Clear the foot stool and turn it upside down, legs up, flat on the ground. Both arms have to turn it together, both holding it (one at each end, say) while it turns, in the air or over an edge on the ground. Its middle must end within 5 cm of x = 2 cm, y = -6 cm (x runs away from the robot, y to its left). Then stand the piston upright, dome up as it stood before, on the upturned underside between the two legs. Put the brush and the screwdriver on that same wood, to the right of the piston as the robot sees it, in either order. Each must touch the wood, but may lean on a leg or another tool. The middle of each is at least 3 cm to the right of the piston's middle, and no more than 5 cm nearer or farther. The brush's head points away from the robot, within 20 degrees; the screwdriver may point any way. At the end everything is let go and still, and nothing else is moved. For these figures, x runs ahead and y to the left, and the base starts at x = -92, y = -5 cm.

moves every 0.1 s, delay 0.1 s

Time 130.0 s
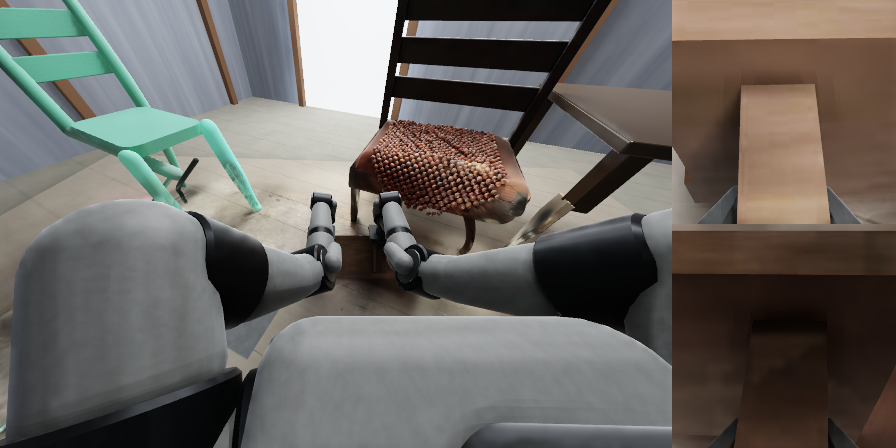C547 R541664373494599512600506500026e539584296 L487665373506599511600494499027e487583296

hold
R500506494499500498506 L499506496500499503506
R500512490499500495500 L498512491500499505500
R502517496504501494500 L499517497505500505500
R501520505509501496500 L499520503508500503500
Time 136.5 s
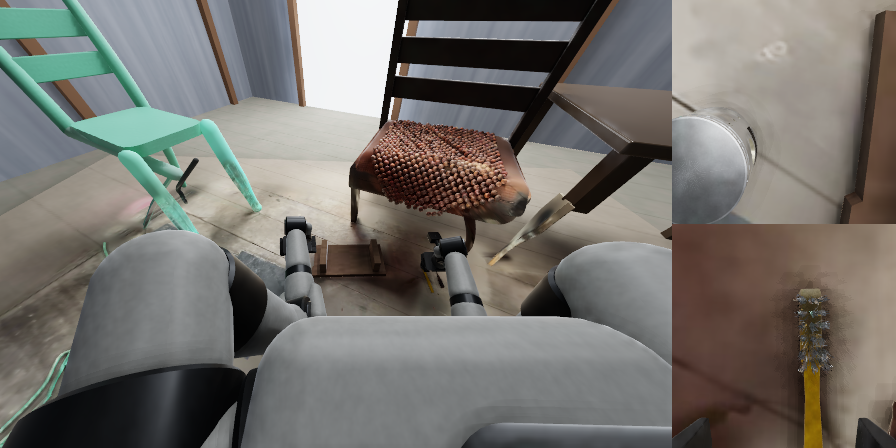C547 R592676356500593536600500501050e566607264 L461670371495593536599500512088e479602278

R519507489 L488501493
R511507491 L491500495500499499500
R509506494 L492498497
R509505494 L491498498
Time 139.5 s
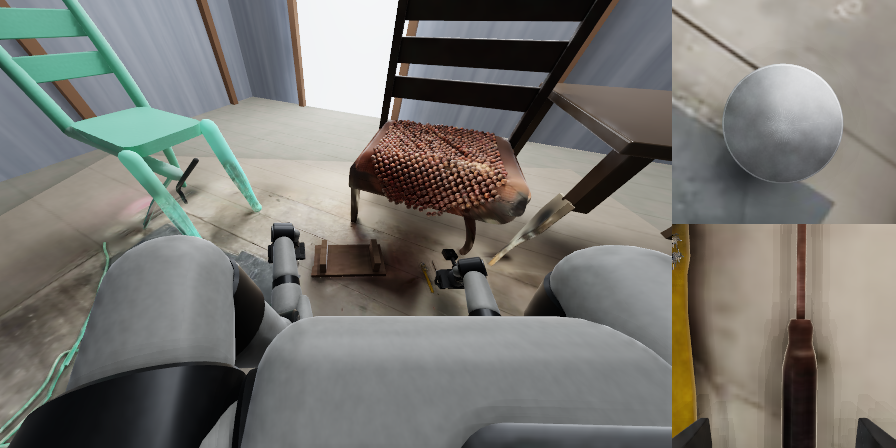C547 R606688346498594533600501501050e572607260 L452671365495594535599501514088e474605274

R501507502
R502506502
R503505503
R503504502
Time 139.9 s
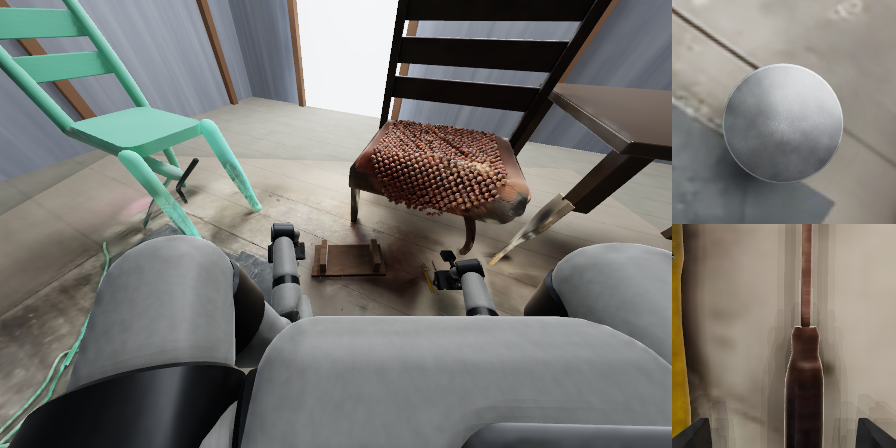C547 R605691346498594534600501501050e571607262 L452671365495594535599501514088e474605274

R502502502
R503500502
R503499502
R503498502
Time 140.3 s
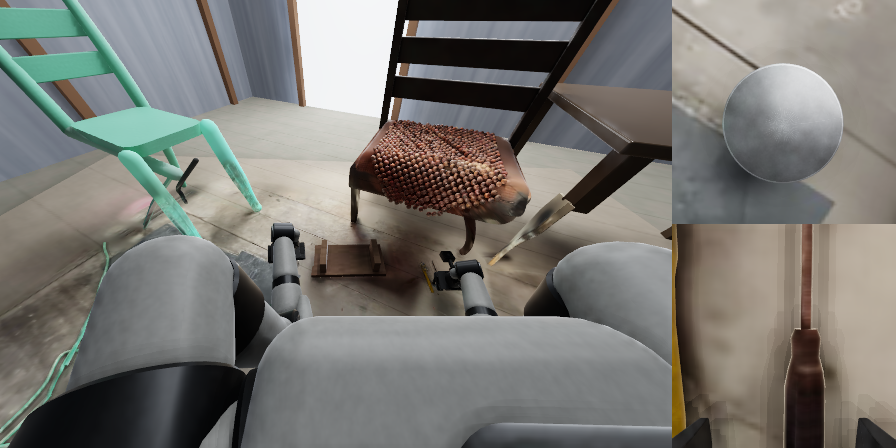C547 R605692346499594534600501501050e571607263 L452671365495594535599501514088e474605274

R503499502
R503499501
R502499502
hold
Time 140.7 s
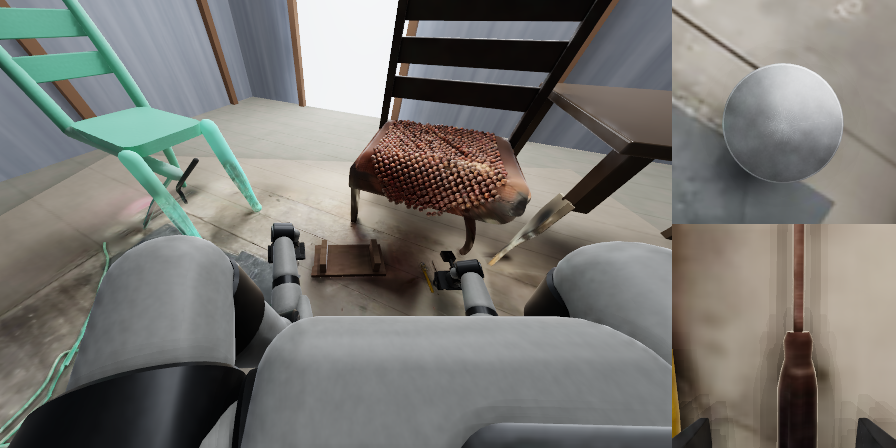C547 R606692346499594534600501501050e571607263 L452671365495594535599501514088e474605274

hold
hold
hold
hold
R500502499500500500476
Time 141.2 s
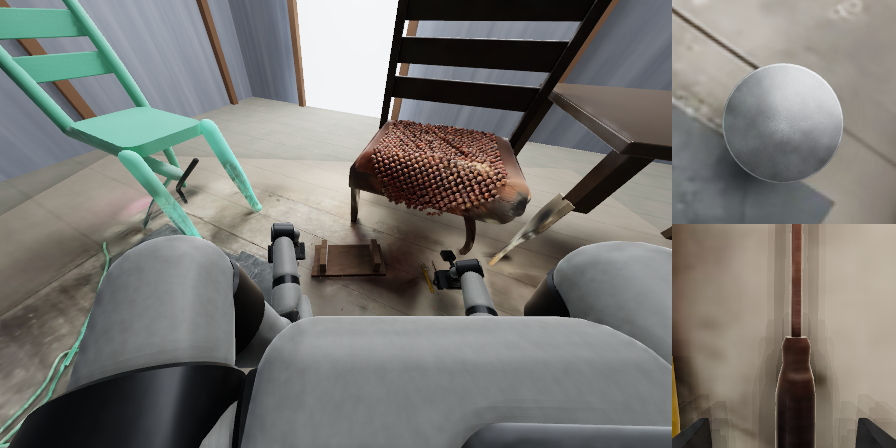C547 R606691347500594534600500500050e571607263 L452671365495594535599501514088e474605274

R500502499500500500476
R500502499500500500460
R500502499500500500476
R499502499500500500487
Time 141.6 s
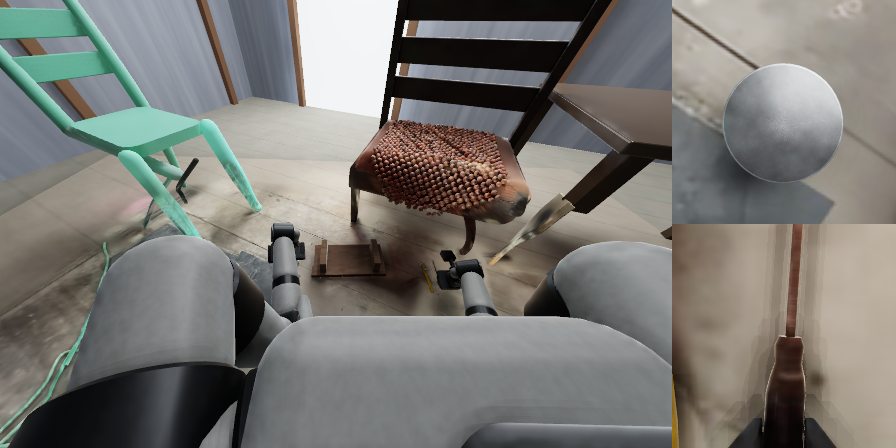C547 R606691347500594534600500500014e571607263 L452671365495594535599501514088e474605274

R500501499500500500487
R500501500500500500487
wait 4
R500498499
R500494499
R495476501
R490461502
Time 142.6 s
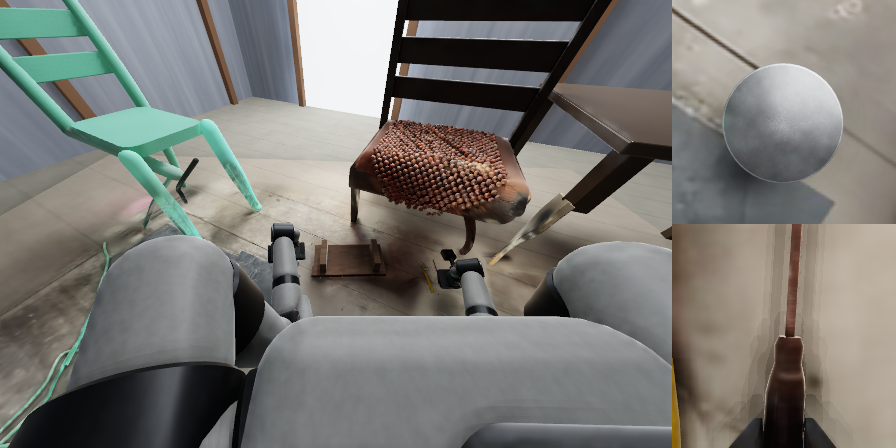C547 R606689347500594535600500499014e571607262 L452671365495594535599500514088e474605274

R479466503
R471478503
R469489500
R467492500
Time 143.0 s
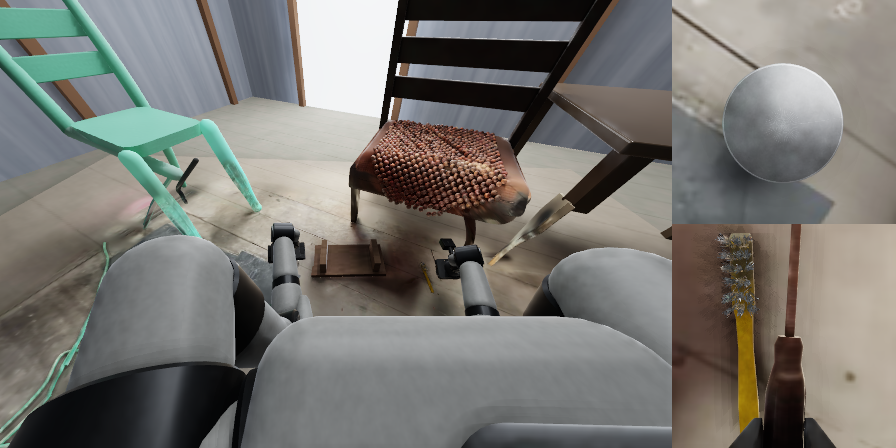C547 R598676349500594535600500500014e570609258 L452671365495594535599500514088e474605274

R466490504
R462489505
R474493503
R475494502501500500490
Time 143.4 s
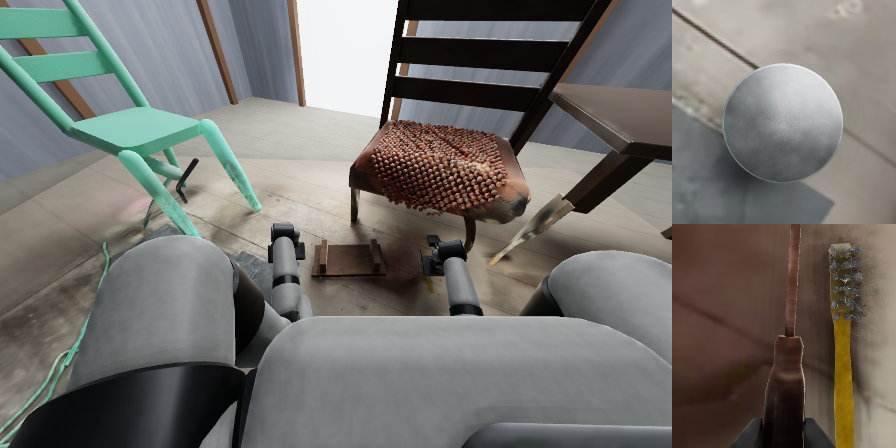C547 R585673351499594535600501500014e564610258 L452671365495594535599500514088e474605274

R471492502502500499490
R464490504
R471494503502500501490
R475493503503501500490
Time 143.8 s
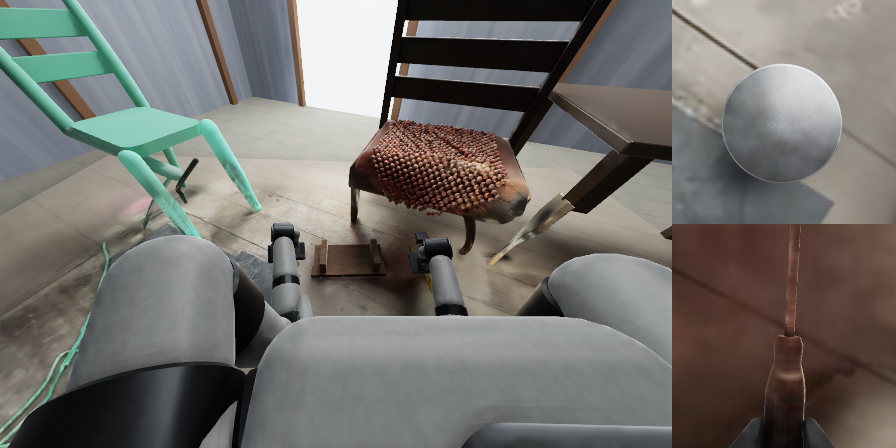C547 R575670352500593537600500500014e559611258 L452671365495594535599500514088e474605274

R470493503504500499490
R463492505504499500490
R472493505504499501490
R477494505501500500490
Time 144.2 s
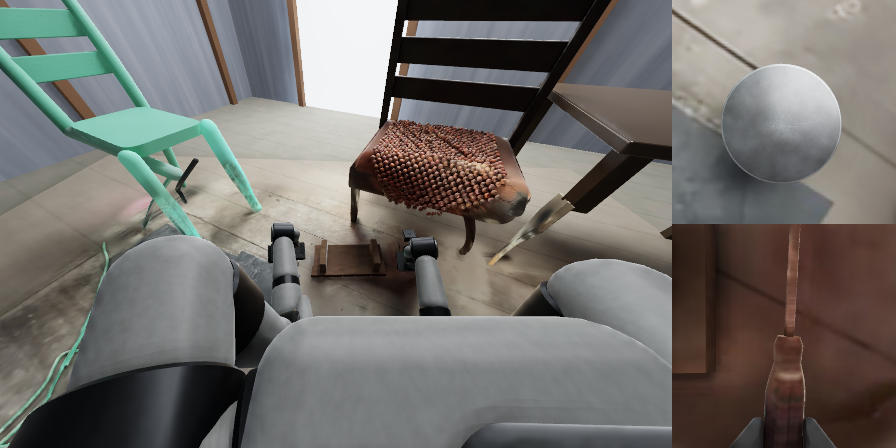C547 R562667354500591541600500500014e550612257 L452671365495594535599500514088e474605274

R471496507498500500490
R477497505e491498508 Le501500501
R474495507
R484494507
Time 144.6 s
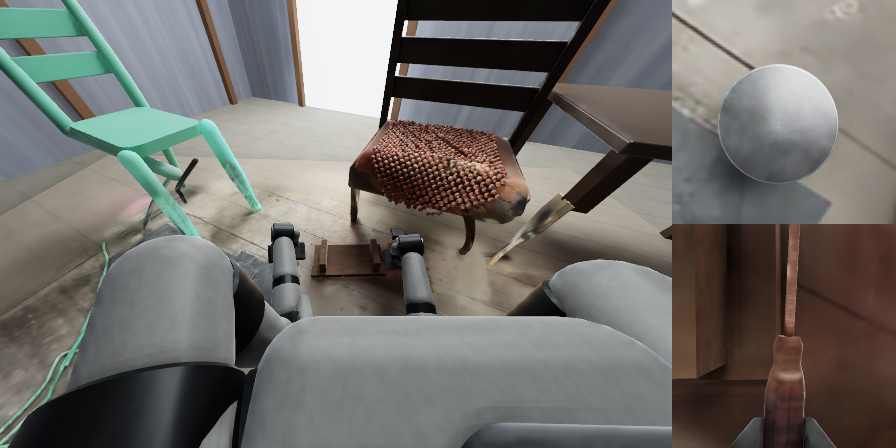C547 R553667355500592540600500500014e545611259 L452671365495594535599500513088e474605274

R475497508498499500490
R468498510496498500490
R461496513495498500490
R474494512
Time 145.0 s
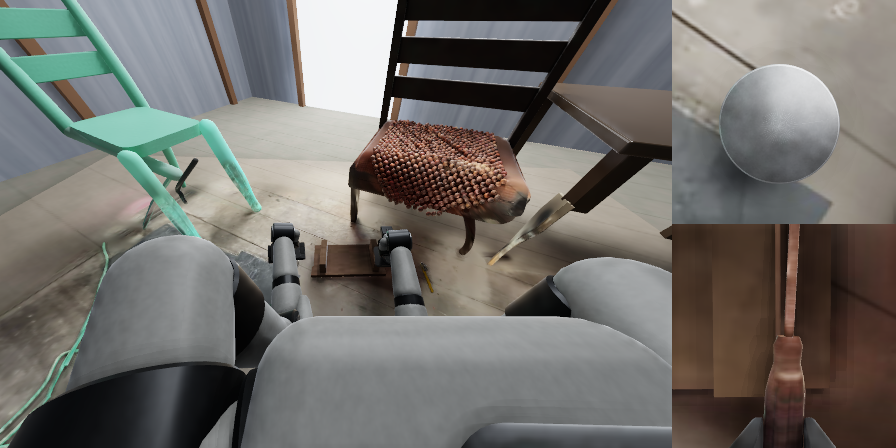C547 R543668357499593536600500501014e540609263 L452671365495594535599500513088e474605274

R475497510
R471503508
R474504506
R482507504
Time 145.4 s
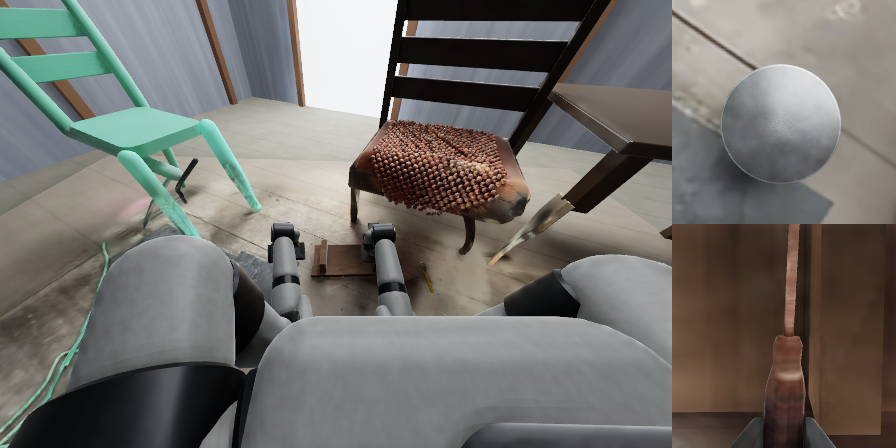C547 R532668361499594534600500502014e534605268 L452671365495594535599500513088e474605274

R490516501500499500490
R493526497
R499527498
R501518500
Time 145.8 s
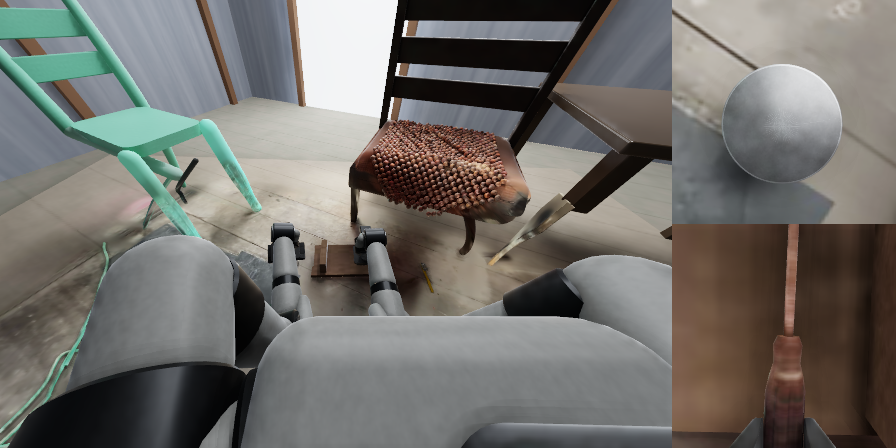C547 R527675361498594534600501503014e531604270 L452671365495594535599500513088e474605274

R499513501
R499509504
R501509504
R500509502
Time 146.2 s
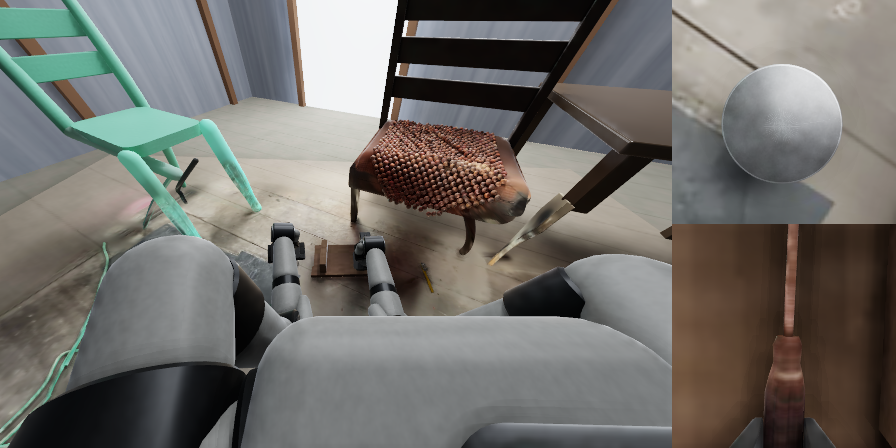C547 R527681361498594534600501503014e531603271 L452671365495594535599500513088e474605274

R501506503
R501504504
R501504504
R501505503
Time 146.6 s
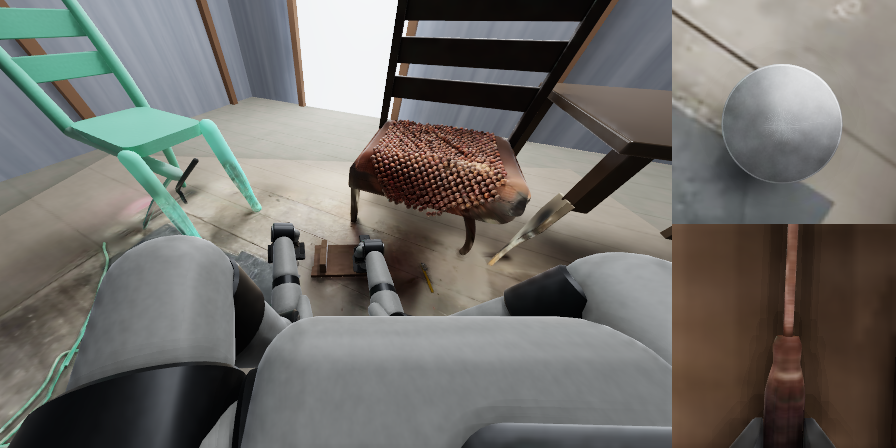C547 R527685361498594533600500503014e531603272 L452671365495594535599500513088e474605274

R501504503
R501501503
R501498504
R501499502
